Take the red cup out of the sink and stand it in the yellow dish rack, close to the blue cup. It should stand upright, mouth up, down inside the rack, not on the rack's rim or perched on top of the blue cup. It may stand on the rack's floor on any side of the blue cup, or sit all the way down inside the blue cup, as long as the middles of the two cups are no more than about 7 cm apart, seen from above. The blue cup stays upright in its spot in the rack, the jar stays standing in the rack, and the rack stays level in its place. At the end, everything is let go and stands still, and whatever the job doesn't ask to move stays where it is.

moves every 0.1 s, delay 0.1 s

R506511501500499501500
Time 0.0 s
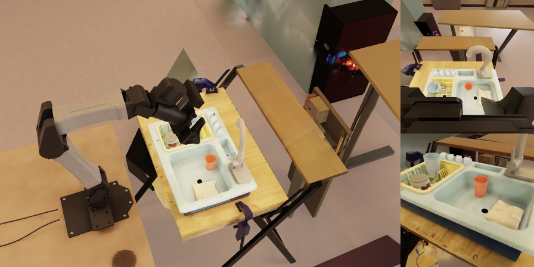C550 R496744453570567526535500406075

R512522502499498502500
R518536503498497504500
R521551504497496507500
R518557503496495509500
R516556503497495509500
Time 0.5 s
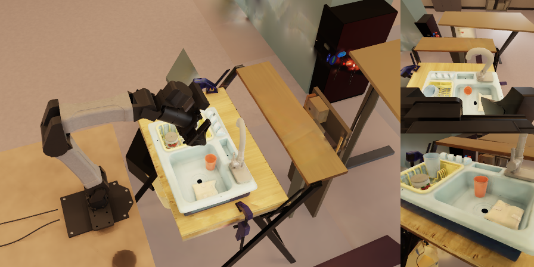C550 R502751454569567527537500407075

R515549503498495507500
R514545503498495506500
R509539502498496506500
R505537501498496506500
R502535500498497506500
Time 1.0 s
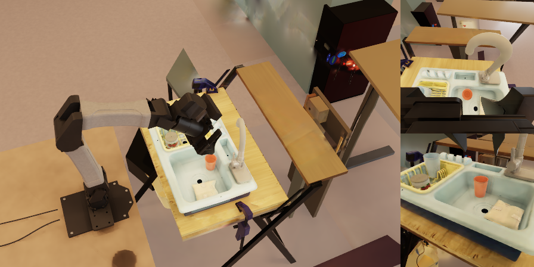C550 R507761455565570529540500409075

R500535499498497506500
R498536498498498507500
R497534498498498507500
R497530498498498506500
R496530498498498506500
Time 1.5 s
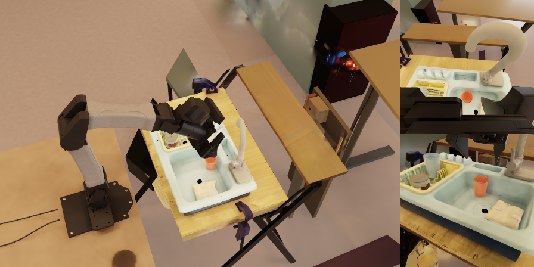C550 R509765455564571529542500409075

R496531498498498506500
R495533497498499507500
R494532497499499507500
R494528497499499507500
R494525497499499506500
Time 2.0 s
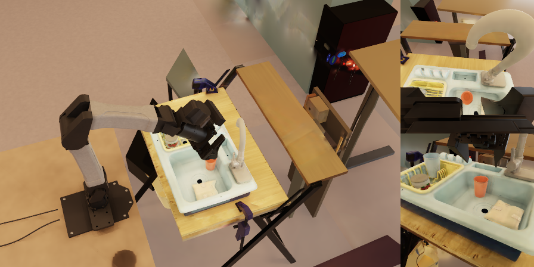C550 R509768455564571530543500409075

R494523498498499506500
R494524498498499506500
R493524498498499507500
R493522498498499506500
R495513498499499504500
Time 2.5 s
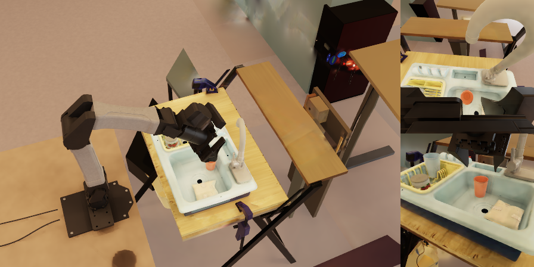C550 R508773455561574529543500410075

R498505499
hold
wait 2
R503507500
R506513501
R506514501
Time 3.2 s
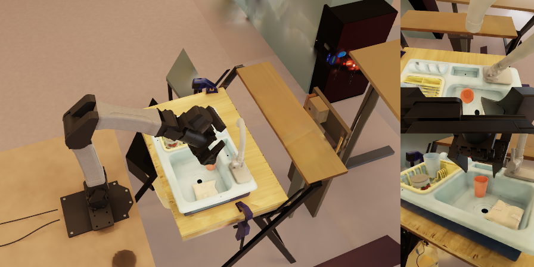C550 R508776455560575530544501410075

R505515501
R504511501
R505509501
R504508501
R504507501
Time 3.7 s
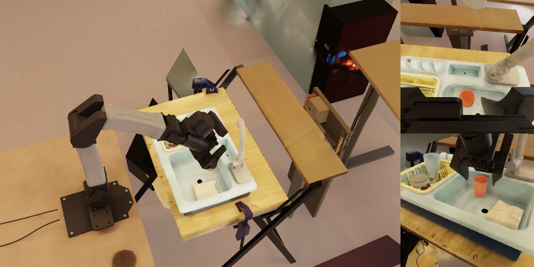C550 R509781455559575529544501410075

R504507501
R503508501
R503507500
R502504500
R503501500
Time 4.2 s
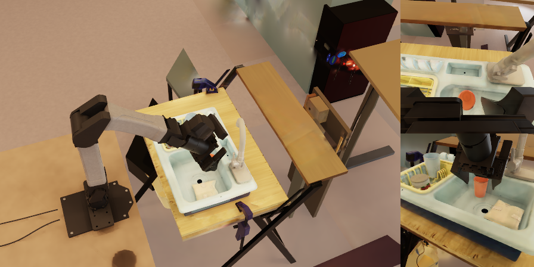C550 R509784455559575529544501410075

R502499500
hold
hold
hold
hold
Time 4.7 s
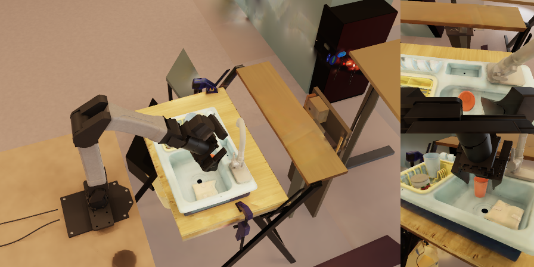C550 R509784455560575530544501410075

hold
hold
R500500500500501500460
R500500500500500500460
R500500500500500500467
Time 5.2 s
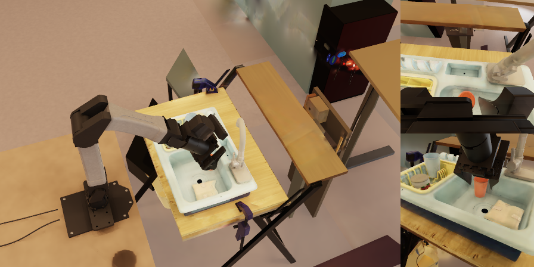C550 R510784455560574530544501410039

R500500500500500500489
R500500500500500500492
R500500500500500500492
R500500500500501500492
R500485500
R500471500500500500490
R498454503500493501490
R497439506500486501490
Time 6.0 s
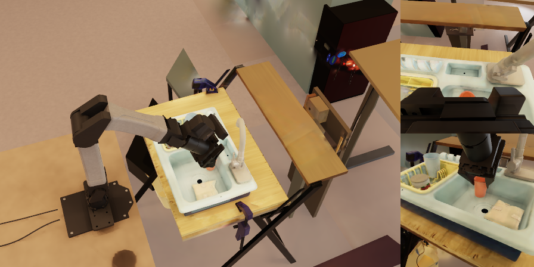C550 R510782455558576530544501410037

R488435514501481502490
R475441520500477504490
R461458528500477506490
R454472532499477507490
R457482530499481507490
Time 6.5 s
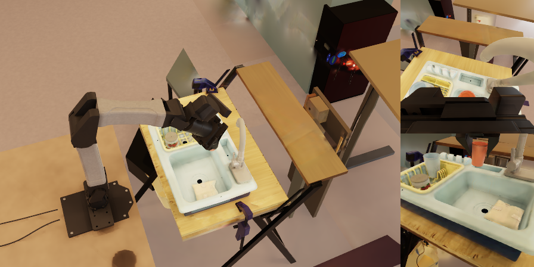C550 R507764463550575543563502423037

R459486530499481506490
R464484529500482503490
R469483526501484502490
R471485525501485501490
R475486522502487500490
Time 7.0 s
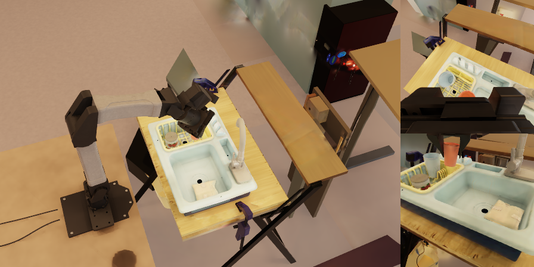C550 R495765474534579551578507438037

R478487519502488500490
R479489517501489500490
R482489511501492500490
R485493507501494500490
R488496504501496500490
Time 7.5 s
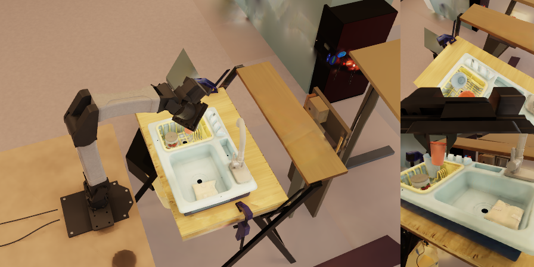C550 R491765480528579555584508446037

R488499503
R489501503
R491499505
R494497506502498497490
R497493507502498496490
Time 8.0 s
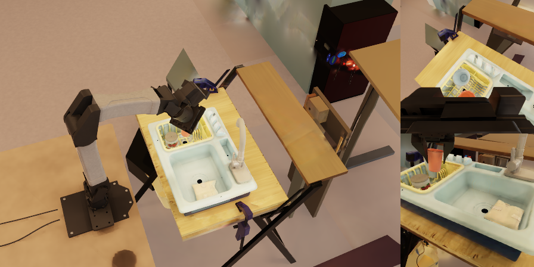C550 R488770479525581554584510447037

R498490506502498496490
R499488505502499496490
R499488504502499496490
R499488504502499496490
R498488504502499497490
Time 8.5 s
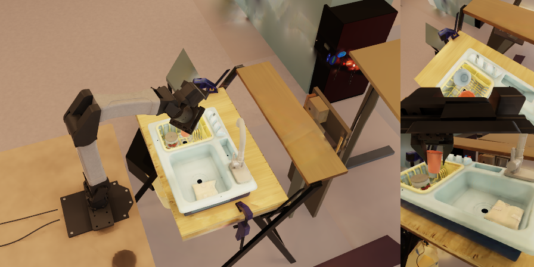C550 R488770480525580554585509448037

R498489503502499497490
R499492502
R500496501
hold
hold
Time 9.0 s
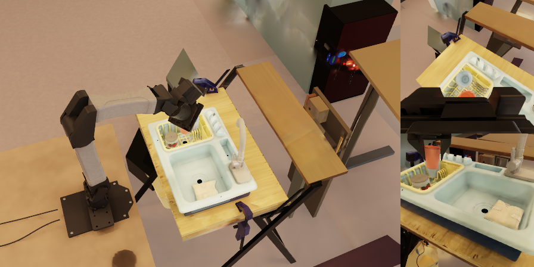C550 R488767481527578556585508449037

hold
R500510500
R499519500
R498519499
R498520499
R502516501
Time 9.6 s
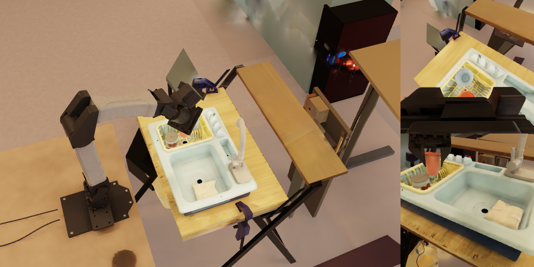C550 R487772480526579556585508449037

R503516502
R502515501
R502514501
R501515501
R500516500
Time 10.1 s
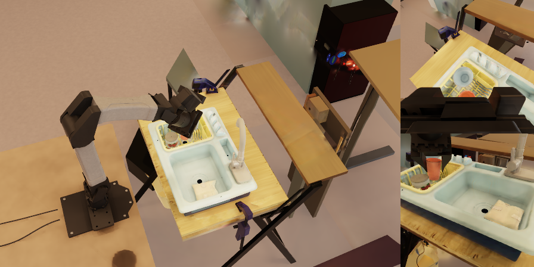C550 R487776480528578557586507449037

R500516500
R500515500
R500515500
R500514500
R499513499498500503490
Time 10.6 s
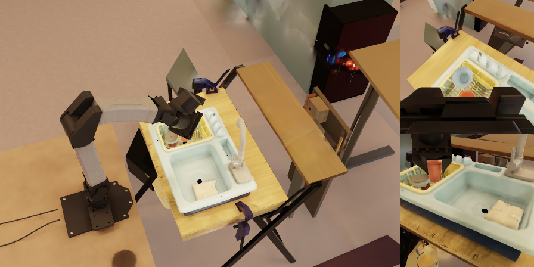C550 R488777481529577557586506449037

R499512499498500503490
R498512499498500503490
R498512499498500503490
R498512499498500503490
R498512498498500503490
R498510498498500503490
R499506499
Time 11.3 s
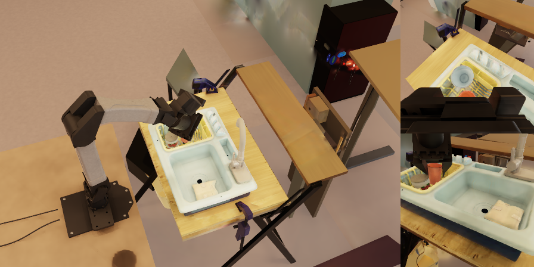C550 R488780481528578557586507449037

R499504499
R498503498
R498502498
R498502498
R498502498
R498502498
R498502498
R498502498
R498502498
R498502498
R498502498
R498501498
R498501498
R498501498
R498501499
R498501499
R498501499500500501515
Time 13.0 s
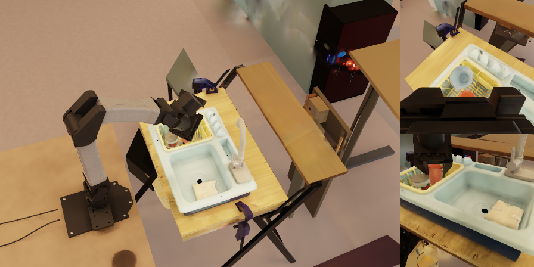C550 R488780481527578557586507449037

R498501498500500501515
R498501499500500501512
R496502499
R496502499
R497502499
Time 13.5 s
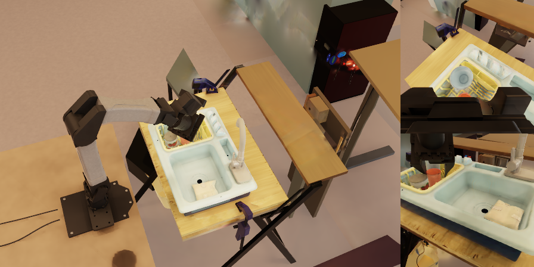C550 R488780481528578557586507449050

R497502499
R497494499
R497486499
R497470498
R498455498
R498443495
R498435493502500496500
R500437493504500493524
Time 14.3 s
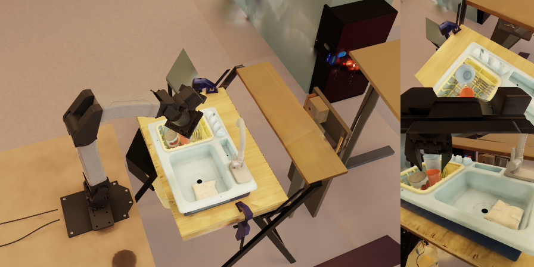C550 R484772479520583552585512449050

R502440493505500491524
R505454497506500490513
R507465501506500490500
R510471504507499489500
R513471506507500488500
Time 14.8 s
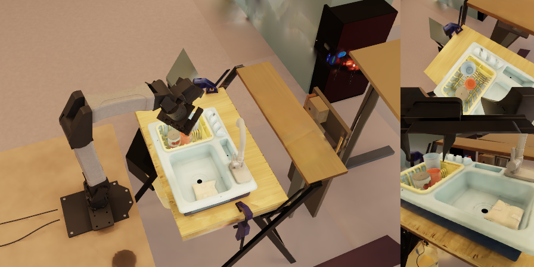C550 R481764475517585550584514448074

R516470508508500487500
R516470508508500487500
R516472508508500487500
R516478508507500489500
R514487507505500492500
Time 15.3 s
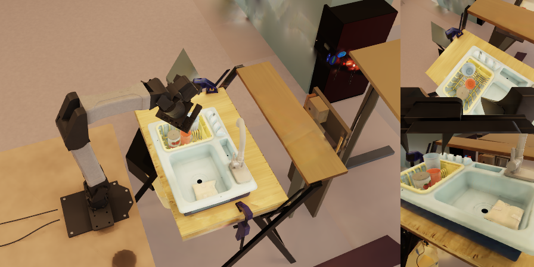C550 R482758475523581554585510449074

R510495506502500496500
R506500504
R503501502
R501504501
R500505500
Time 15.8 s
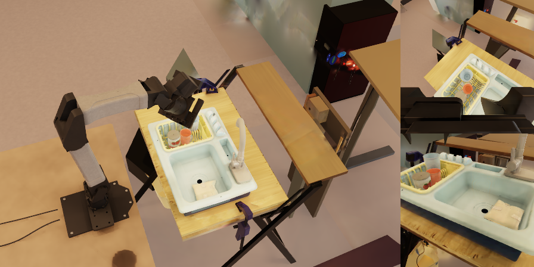C550 R485756477527578557586507449074

R499505500
R499505500
R500505500
R500504499
R500503499
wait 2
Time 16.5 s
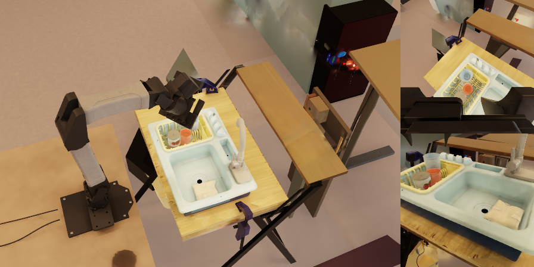C550 R485757477526578556586508449074

hold
hold
hold
hold
R499501499
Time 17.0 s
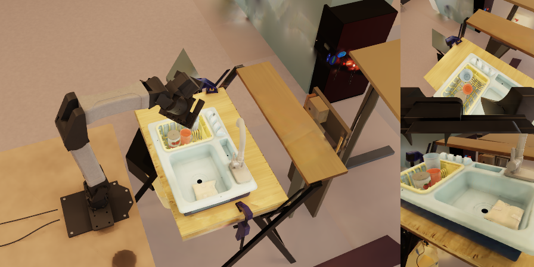C550 R485756477527578556586508449074

R499501499
R499501499
R499501499
R499501499
hold
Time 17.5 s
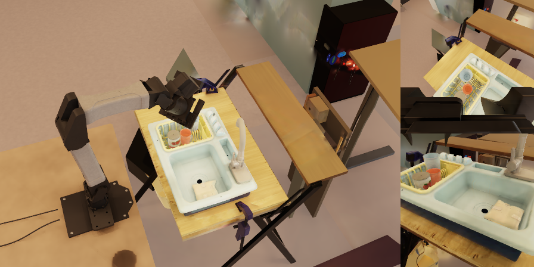C550 R485756477527578556586508449074

hold
hold
hold
hold
hold
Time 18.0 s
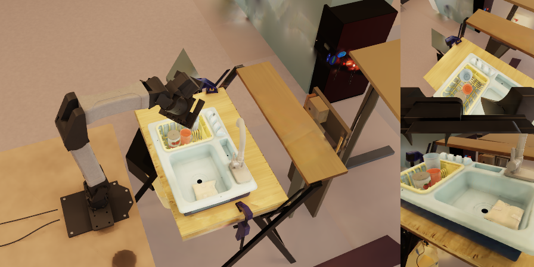C550 R485756477527578556586508449074

done
